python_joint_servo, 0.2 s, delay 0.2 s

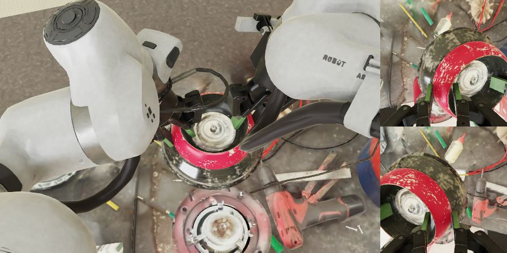R joints 28 -5 -12 -128 23 124 4, 482 -95 268, -5 33 -94, 1 -94 -33, 31. L joints 7 -2 -30 -125 -24 128 -8, 485 27 269, -1 -32 -95, 2 -95 32, 30. Camera 136 103 973, 45 -12 -88, -26 -96 0
right.servo_j([0.495, -0.090, -0.211, -2.230, 0.393, 2.162, 0.078])
right.gripper.move(0.031)
left.servo_j([0.123, -0.041, -0.524, -2.188, -0.420, 2.236, -0.147])
left.gripper.move(0.030)

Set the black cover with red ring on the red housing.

right.servo_j([0.503, -0.299, -0.153, -2.405, 0.350, 2.203, 0.191])
right.gripper.move(0.000)
left.servo_j([0.106, -0.266, -0.512, -2.337, -0.550, 2.167, -0.065])
left.gripper.move(0.000)
